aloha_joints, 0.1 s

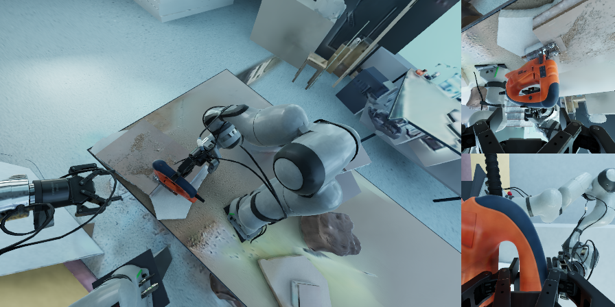R joints 8 -5 -7 -156 71 82 116, 252 -31 284, -37 93 -1, -2 0 100, 47. L joints -2 -42 8 -157 -50 100 -65, 299 132 347, -6 -81 -59, 100 -8 1, 89. Camera 65 -2 919, 26 -42 -87, -50 -83 25
[-0.029, -0.725, 0.146, -2.744, -0.865, 1.744, -1.136, 1.00, 0.134, -0.080, -0.127, -2.720, 1.245, 1.424, 2.025, 0.53]

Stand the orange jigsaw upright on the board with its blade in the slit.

[-0.029, -0.725, 0.146, -2.744, -0.865, 1.744, -1.136, 0.99, 0.139, -0.043, -0.113, -2.686, 1.250, 1.425, 2.008, 0.09]
